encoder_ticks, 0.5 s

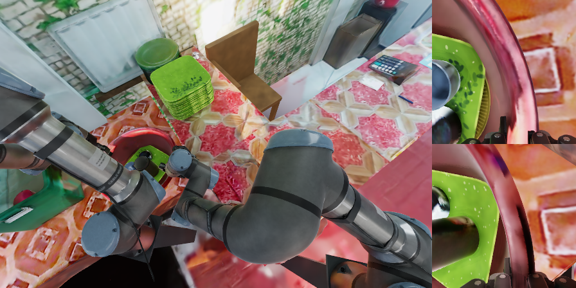R joints -12 -143 -88 -12 92 86, 284 365 127, 5 44 -89, -12 -89 -45, 13. L joints -25 -119 -119 -41 87 252, 330 747 130, -2 -18 -98, 12 98 -18, 21. Camera 72 3 962, 43 18 -88, 20 -97 -10
1914,417,1042,1914,3097,3023,13,1766,689,692,1580,3034,4919,21

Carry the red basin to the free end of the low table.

1914,411,1045,1922,3098,3023,0,1766,680,691,1591,3034,4919,0
